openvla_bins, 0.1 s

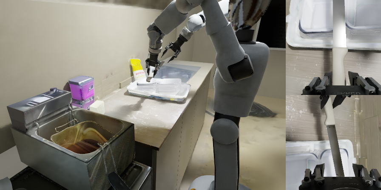R 154 -247 1301, -60 69 39, -71 -69 14, 56. L 55 -125 1219, -7 74 67, 93 30 -23, 32. Camera 685, 0 -93 -37

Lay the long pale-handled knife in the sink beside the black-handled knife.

124 132 122 130 125 125 140 128 127 130 129 128 129 0
